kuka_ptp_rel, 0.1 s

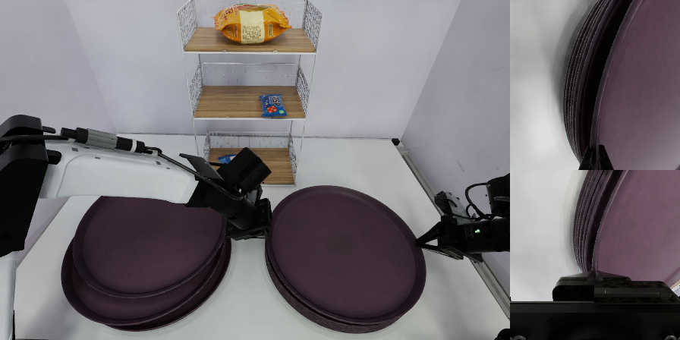R joints -15 71 33 -33 -32 1, 251 -374 82, 39 44 -81, 6 86 50, 4. L joints -54 117 83 -25 11 -55, 268 -22 82, 13 -51 -85, -6 -86 51, 5. Camera -84 5 589, 75 0 -66, 1 -100 1

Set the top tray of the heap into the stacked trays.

R: PTP_REL {A1 -0.40, A2 0.62, A3 0.45, A4 -0.33, A5 0.05, A6 -0.02}
R: GRIP(17.4)
L: PTP_REL {A1 -0.10, A2 -0.57, A3 -0.94, A4 1.04, A5 0.04, A6 -0.17}
L: GRIP(18.9)
